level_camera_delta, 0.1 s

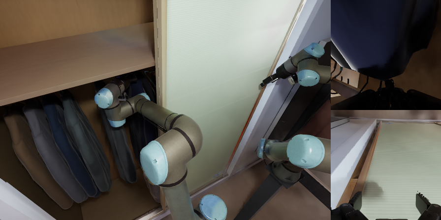R 612 645 921, -23 88 41, -88 0 -48, 88. L -191 555 890, 23 17 96, -97 12 21, 0. Camera 2063, 0 69 73, 100 0 0

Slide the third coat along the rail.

L495501490500499501499
